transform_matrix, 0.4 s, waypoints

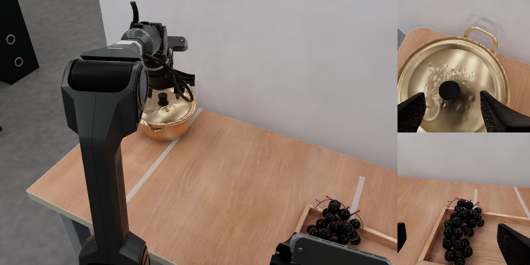R 176 -121 135, 93 14 -35, 15 -99 1, 100. L 420 343 118, 42 19 -89, 42 -91 1, 61. Camera -193 -101 651, 65 37 -66, 49 -87 0
right matrix: 0.346 0.154 0.925 0.176 0.066 -0.988 0.140 -0.121 0.936 0.013 -0.352 0.135; gripper: 0.100
left matrix: 0.804 0.419 0.422 0.420 0.375 -0.908 0.187 0.343 0.462 0.008 -0.887 0.118; gripper: 0.061

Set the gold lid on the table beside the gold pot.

left matrix: 0.798 0.417 0.435 0.434 0.370 -0.909 0.193 0.352 0.476 0.007 -0.879 0.099; gripper: 0.060
